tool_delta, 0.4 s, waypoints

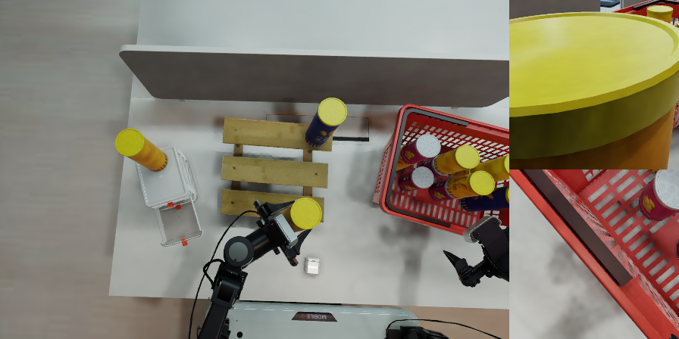R 494 763 -35, -23 89 39, 84 -2 54, 87. L 107 752 30, 84 14 52, 53 -2 -85, 67. Camera 1079, -1 98 19, 100 1 0

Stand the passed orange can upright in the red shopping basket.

R532382504532515447501 L476606472464488513459
